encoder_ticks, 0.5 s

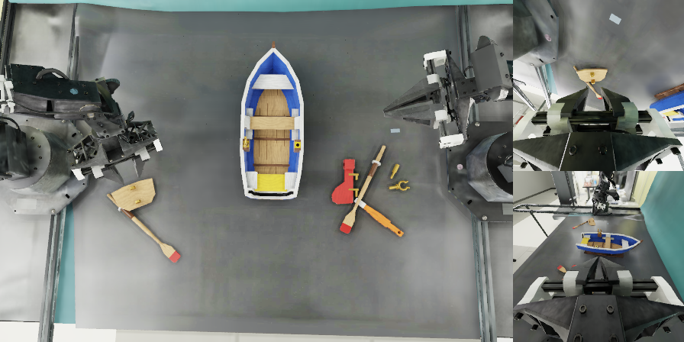R joints -59 -36 72 87 60 -123, 72 -212 175, -13 93 -34, 99 14 2, 3. L joints 12 -17 52 -22 62 -92, -27 261 88, -35 2 -94, 41 -89 -17, 26. Camera -149 -8 816, 18 3 -98, 2 -100 -3
1379,1639,2870,3035,2734,654,3,2189,1859,2642,1799,2756,997,26

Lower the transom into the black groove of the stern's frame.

1379,1639,2870,3035,2734,654,3,2186,1891,2664,1791,2737,993,26
